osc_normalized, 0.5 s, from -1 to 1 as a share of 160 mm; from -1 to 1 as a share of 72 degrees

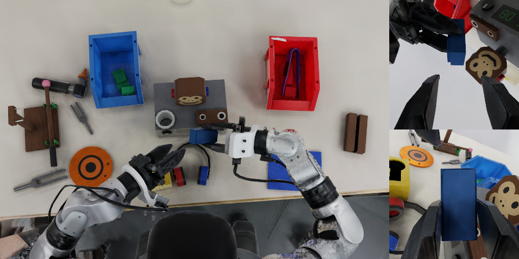R 283 -31 144, 22 93 -31, 92 -8 39, 30. L 246 36 176, 63 -72 -30, 37 62 -69, 41. Camera 89 -1 922, 26 0 -97, -2 -100 0

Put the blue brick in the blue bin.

[0.000, 0.000, 0.000, 0.000, 0.000, 0.000, 0.61, -0.001, 0.003, 0.001, -0.002, -0.002, 0.002, -0.01]
